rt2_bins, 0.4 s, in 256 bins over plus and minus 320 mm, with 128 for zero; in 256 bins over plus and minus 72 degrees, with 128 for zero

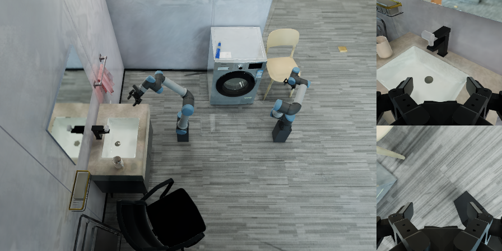R 331 -607 600, -2 1 -100, -68 -73 1, 85. L -232 1055 1086, -48 67 -56, 80 59 3, 85. Camera -1782 527 3286, 51 0 -86, 1 -100 0

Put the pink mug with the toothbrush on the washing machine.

0 128 128 128 128 128 128 0 114 139 124 129 129 136 1
